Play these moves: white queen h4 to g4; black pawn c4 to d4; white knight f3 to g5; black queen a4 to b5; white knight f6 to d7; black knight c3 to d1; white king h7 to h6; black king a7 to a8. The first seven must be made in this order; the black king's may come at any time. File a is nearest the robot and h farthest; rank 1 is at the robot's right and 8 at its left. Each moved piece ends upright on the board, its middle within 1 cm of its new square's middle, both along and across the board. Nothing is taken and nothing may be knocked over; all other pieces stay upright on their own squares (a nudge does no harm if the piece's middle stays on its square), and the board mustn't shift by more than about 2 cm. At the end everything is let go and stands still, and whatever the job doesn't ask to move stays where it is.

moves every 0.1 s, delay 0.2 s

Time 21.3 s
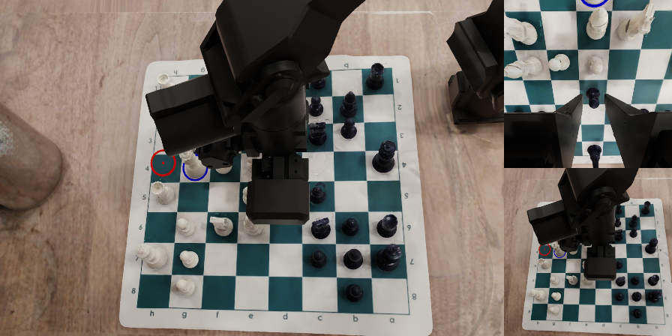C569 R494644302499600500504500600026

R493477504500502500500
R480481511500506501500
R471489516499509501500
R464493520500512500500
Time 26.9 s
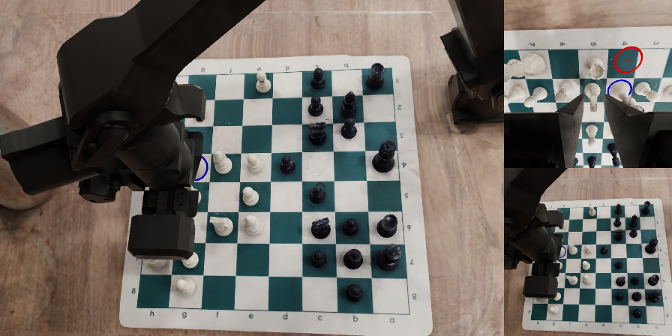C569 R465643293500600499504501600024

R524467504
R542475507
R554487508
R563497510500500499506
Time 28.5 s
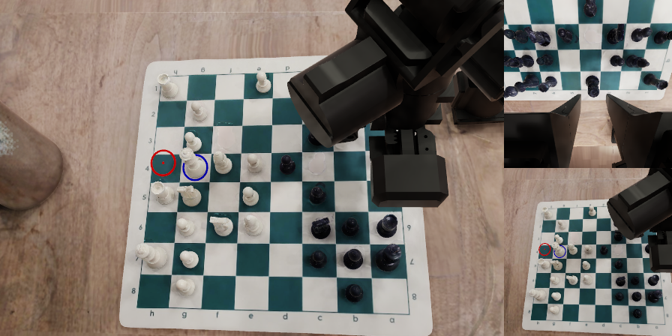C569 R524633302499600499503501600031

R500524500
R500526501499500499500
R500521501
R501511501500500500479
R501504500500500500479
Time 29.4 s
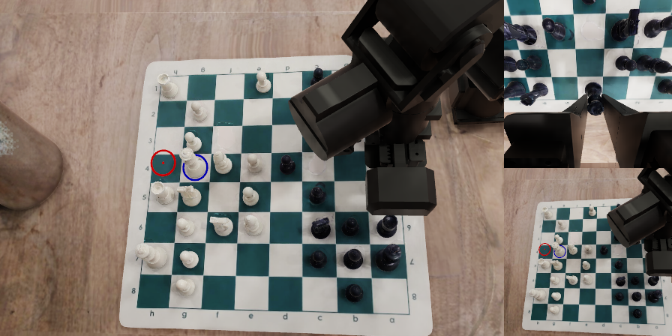C569 R524642302500600498504502600014

R500498500500500500506
R500496499
R500491500
R500488500
R500488500
R501490500
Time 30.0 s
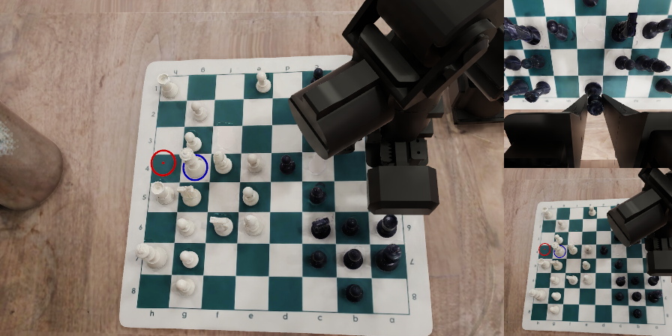C569 R524639302500600498504502600014

R500495500
hold
hold
hold
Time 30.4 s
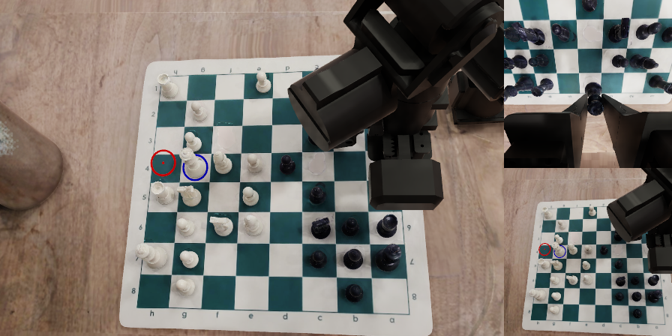C569 R524637302500600498504502600014

hold
R496500496
R492501492
R483503483
R476505476
R477509478
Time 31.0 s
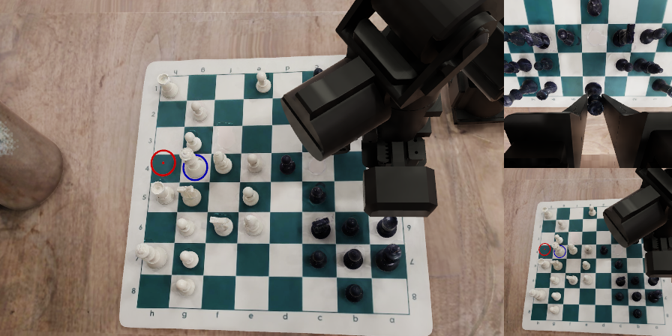C569 R521637299500600498503502600014

R483512484
R492510492
R496505497
R499503500500500499519
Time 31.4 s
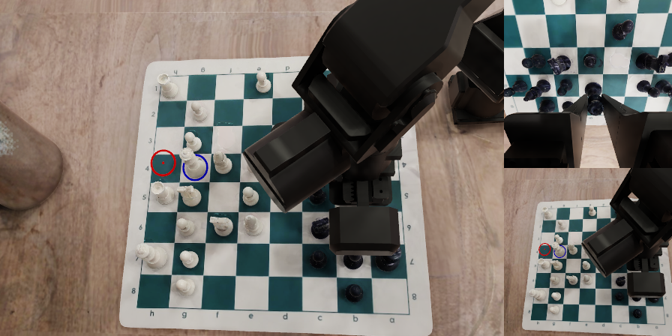C569 R514641292500600498503502600014

R500502500500500499519
R500500499500500500511
hold
hold
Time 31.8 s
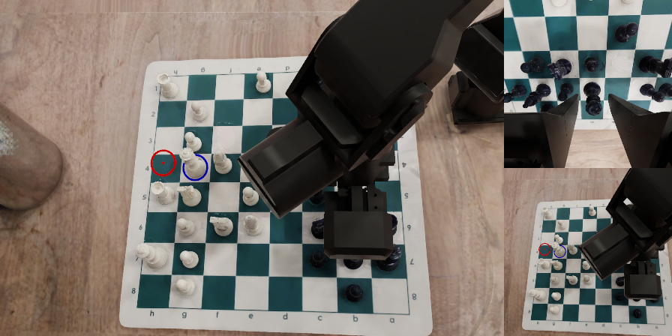C569 R513642292500600498504502600033

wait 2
R500492500
R500484500
R500473500
R501467500
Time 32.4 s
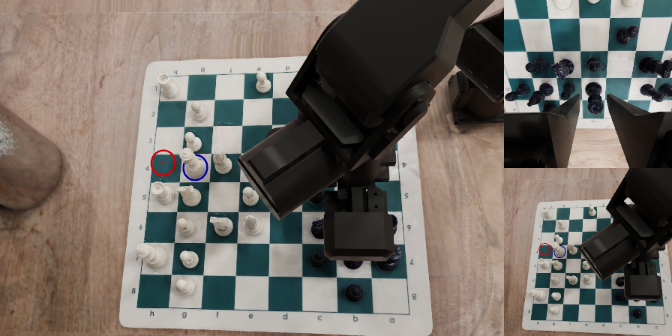C569 R513640291500600498503502600033

R505476489
R511488479
R518494465500501499500
R523494456
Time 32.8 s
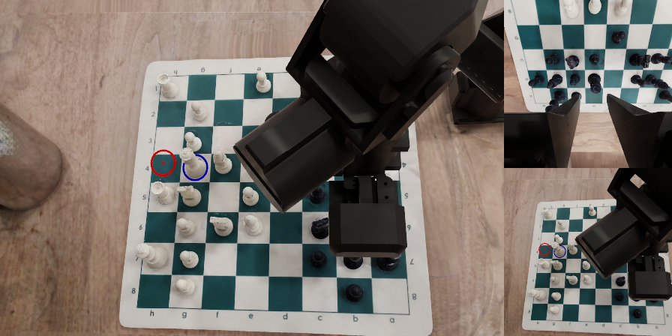C569 R515630288500600498503502600033

R519500464
R512505477
R504505490
R501501496
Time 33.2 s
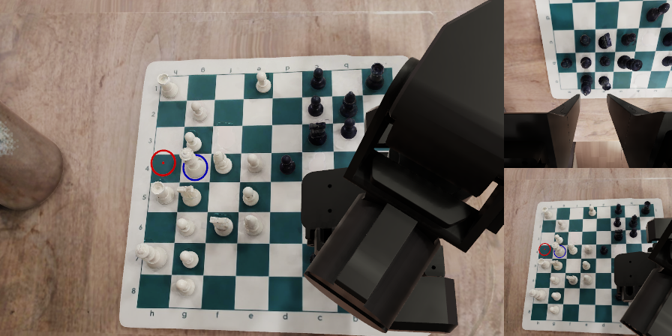C569 R522629274501600498504502600033

hold
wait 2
R500507501
R500512500
R500523500
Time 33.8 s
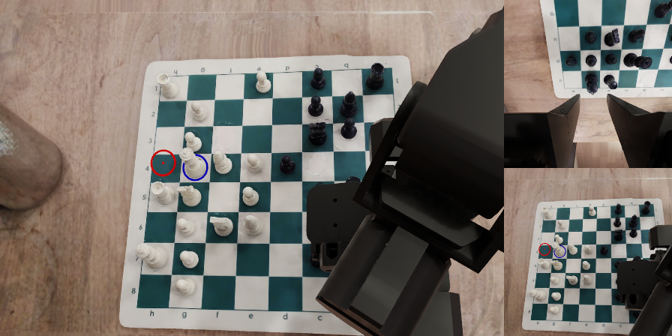C569 R522630273500600498505502600033

R500530499
R500525499
R500517500
R500508500500499500477
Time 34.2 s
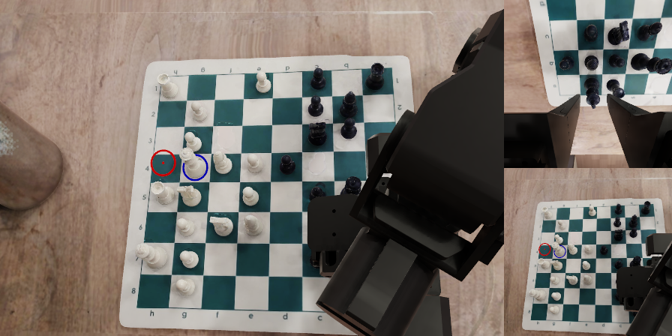C569 R522640273500600498504502600033

R500503501501499500477
R499500501501500500490
hold
hold
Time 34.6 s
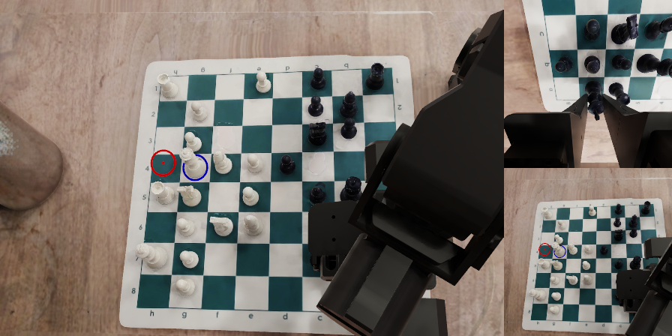C569 R522642273500600499504501600014

hold
R500498500500500500506
R500496499
R500491500
R500487500
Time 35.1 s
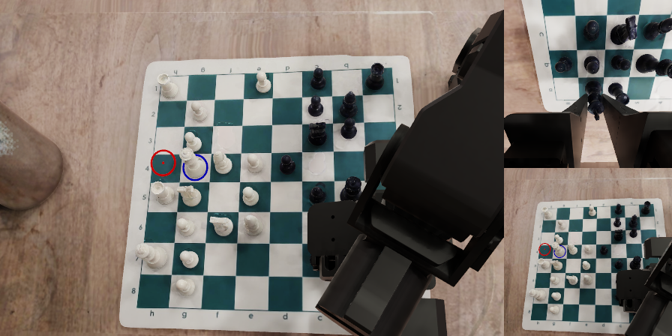C569 R522642273501600499504501600014

R500488500
R500491500
R500495500
R500498500
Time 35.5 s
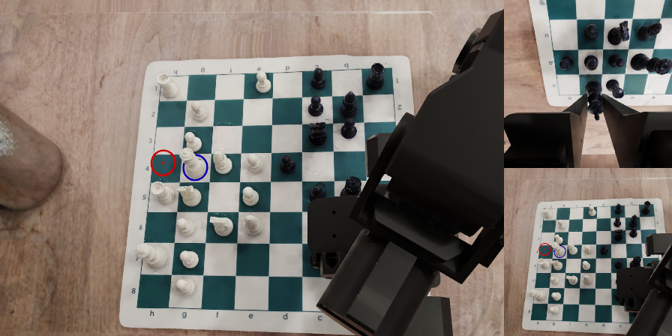C569 R522637273501600499504501600014

hold
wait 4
R500501493
R500503487
R499509477
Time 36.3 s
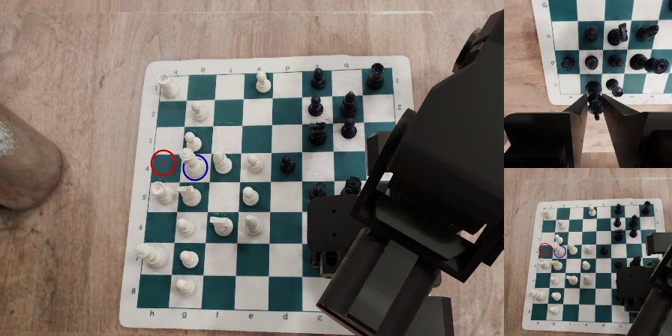C569 R522637272501600499504501600014

R499514472
R500512479
R500508490
R500504498500501499519
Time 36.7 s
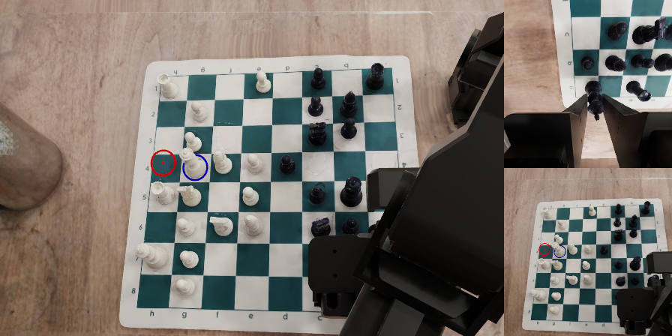C569 R522640264500600499504501600015

R499501499500500500519
R500500500500500500511
hold
hold
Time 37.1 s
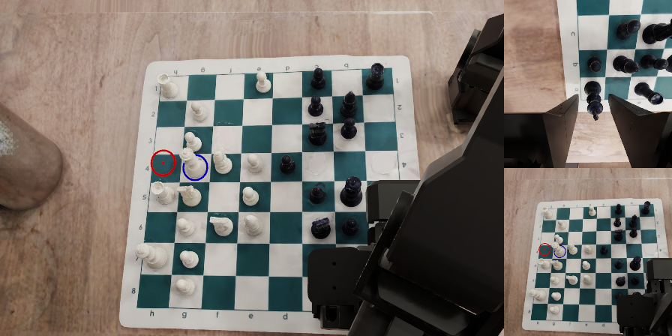C569 R522642263500600499504501600033

hold
R500493500
R500486500
R497473501
R494464502
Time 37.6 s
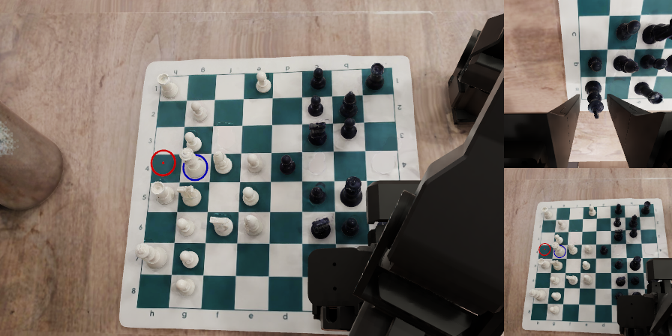C569 R522639263501600499504501600033

R481473508
R469487514500501500500
R452499520500502501500
R443505525
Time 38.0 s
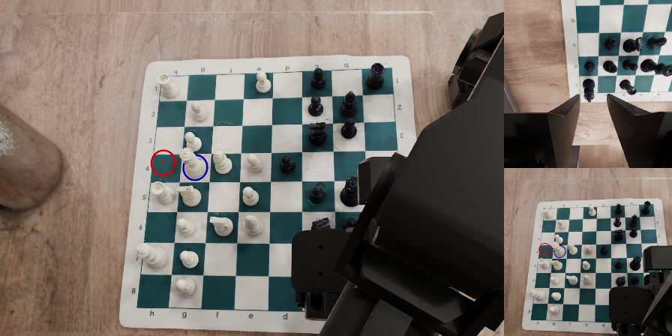C569 R515629266501600499505501600033

R438508527500502501493
R437508527500502501493
R442507525
R447506523500502501500
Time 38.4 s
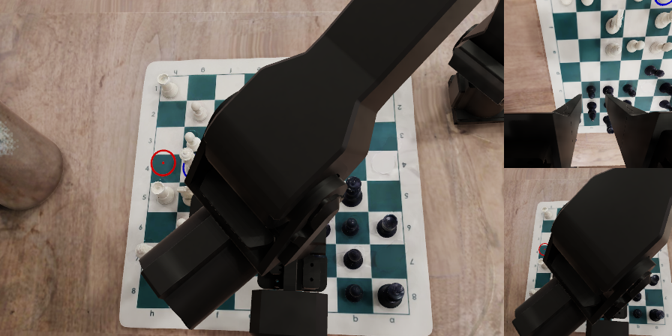C569 R492632276501600499508501600023

R464508515
R477510510
R490507503
R495502501
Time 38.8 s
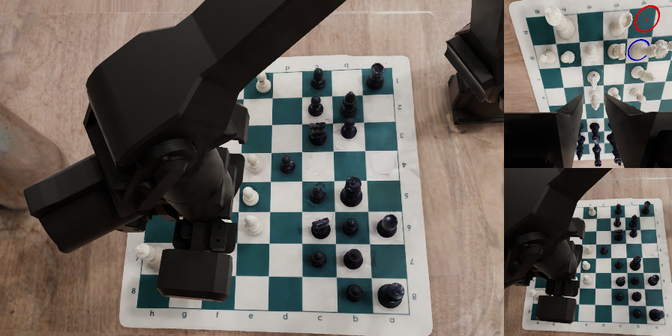C569 R476636283500600499510501600026

hold
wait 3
R500509500500505500500
R501517500500509500500
R500519500500511500500
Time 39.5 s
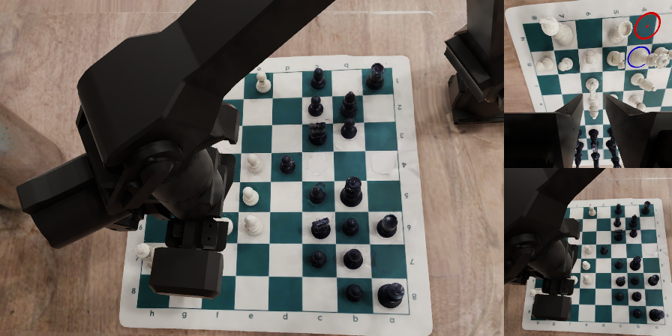C569 R475637283500600499511501599026

R500518500500510500500
R500510500500506500480
R500503500500502500480
R499499499500500500493
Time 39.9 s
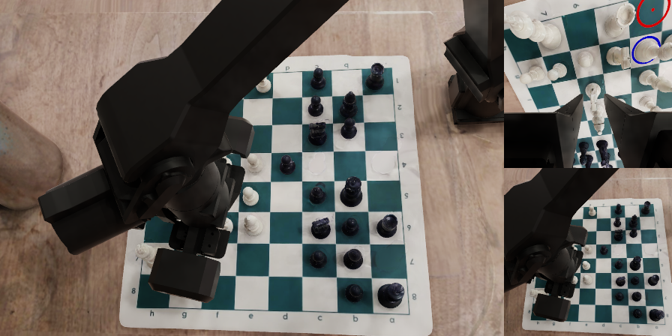C569 R475644283500600499525501597013

hold
hold
hold
R500498500
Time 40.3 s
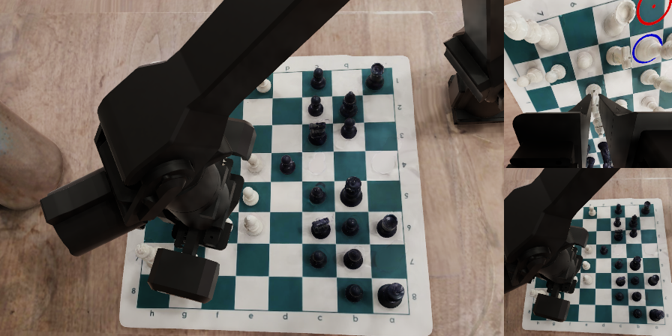C569 R475644283500600499524501597006

R500496500
R499491501
R500486500
R500487499
R500490500
R500495500
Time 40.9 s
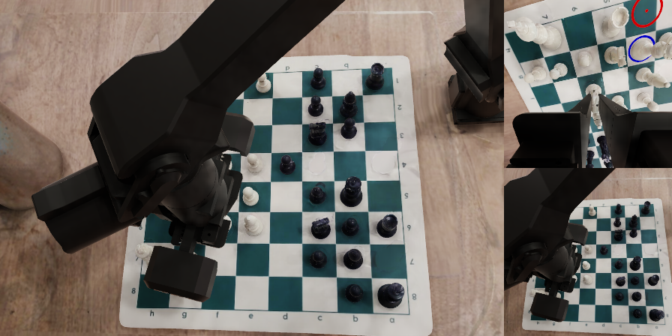C569 R475640283500600499524501597006

R500498500
hold
hold
R503500493
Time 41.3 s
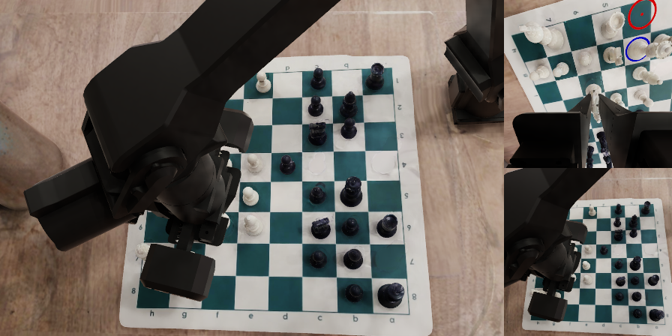C569 R475639283500600499524501597006

R505500487
R514500477
R522499471
R534504478
R539508488
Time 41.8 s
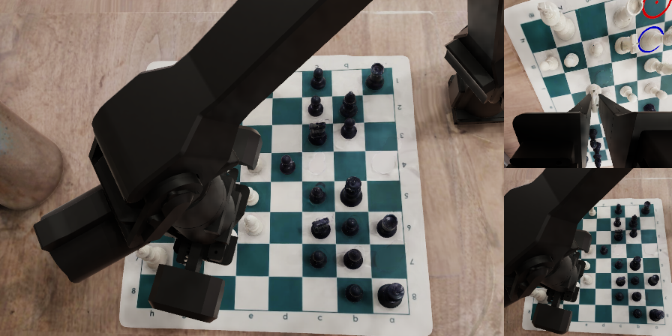C569 R481638275500600499524501597006

R531512498
R521513502
R510510503
R503506501
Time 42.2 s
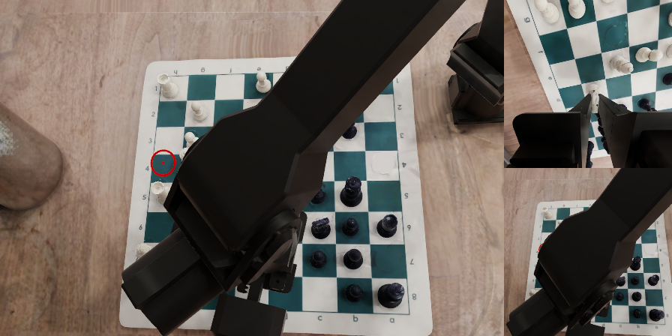C569 R493642273500600499524501597006

R500502500499500500519
R500501500499500500519
R500500500500500499511
hold
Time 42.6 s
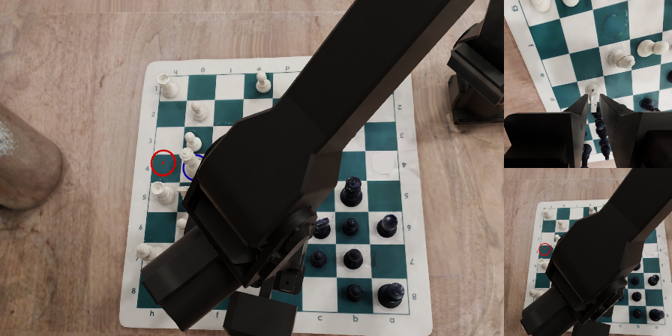C569 R494644273500600499524501597028

hold
hold
hold
R500492500
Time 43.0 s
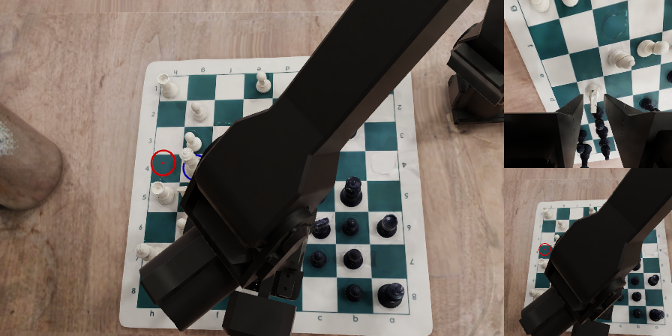C569 R494644273500600499524501597025

R500485500
R500474503
R503468508500498500500
R506477523500495501500
R510491536500491501500
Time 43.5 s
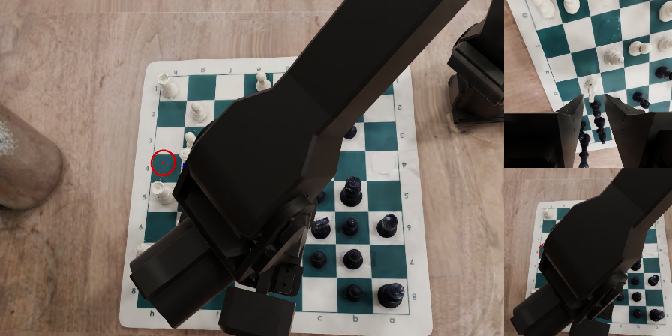C569 R494635275500600499524501597025

R515502553501488501500
R518504562501486501500
R517505561501486501500
R515504555501487501500
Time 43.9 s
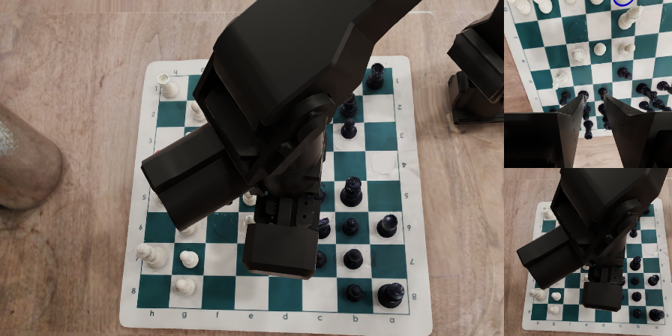C569 R499633290500600499511501599025

R511507538500491500500
R508510524500494500500
R503506510
R501502503
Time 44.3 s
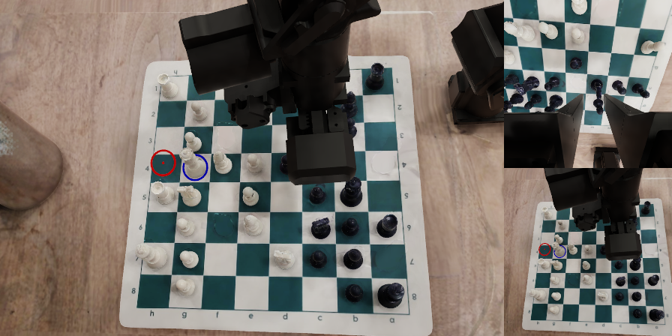C569 R504635310499600499496501600025

hold
hold
hold
hold
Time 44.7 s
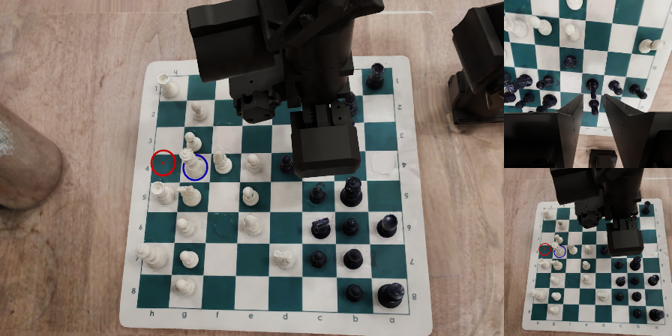C569 R504636311499600499494501600025

R500507500501497500500
R500515501501495500500
R500520501500493499500
R500520501500493499500
R500512500500495500481
R500504500500499500481
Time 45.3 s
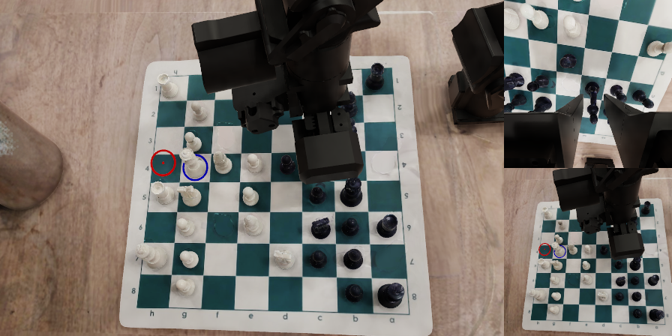C569 R504643311500600499486501599025

R500500499500500500493
hold
hold
hold
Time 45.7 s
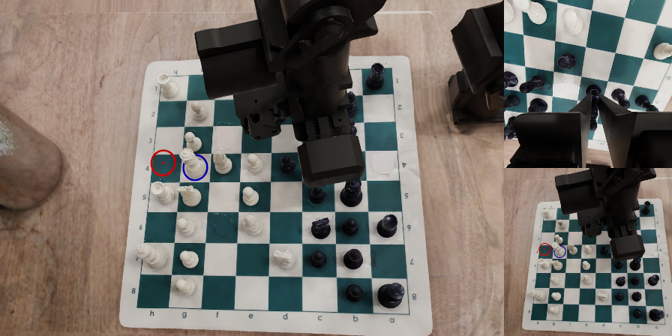C569 R504644311499600499485501599006

R500498500500500500506
R500497500
R499491500
R500487500
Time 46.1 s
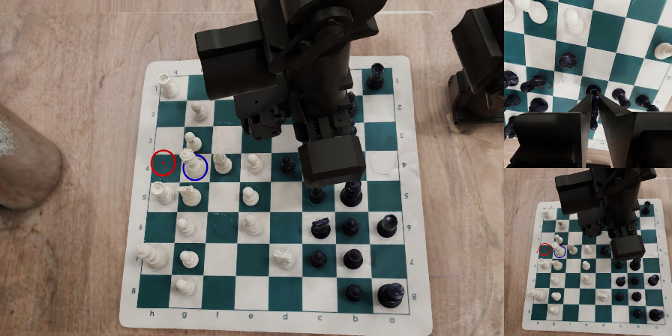C569 R505644311500600499485501599006

R500488500
R500490500
R500495500
hold
